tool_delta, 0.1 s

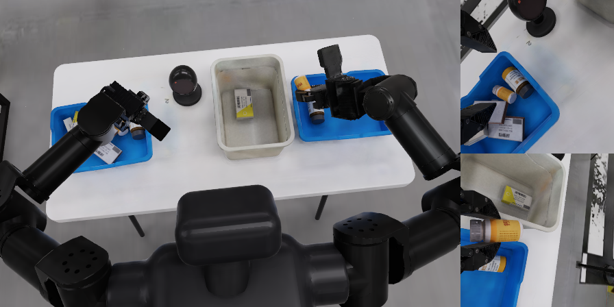R 202 1068 592, -27 81 52, 93 9 35, 36. L -307 1107 545, -14 94 32, -61 17 -77, 76. Camera 1296, -2 94 35, 100 2 0

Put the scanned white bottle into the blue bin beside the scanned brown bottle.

R473560515488499509464 L479528536483492502499
